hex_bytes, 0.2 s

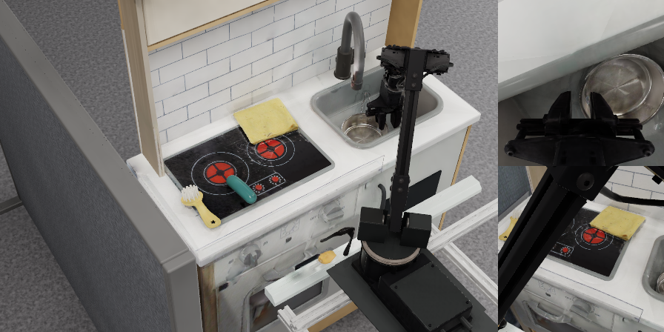R 280 1067 1115, 0 100 0, -98 0 -20, 20. Camera 1108, 0 73 68, 100 0 0

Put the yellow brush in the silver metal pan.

8AA8C570F8067CD791991
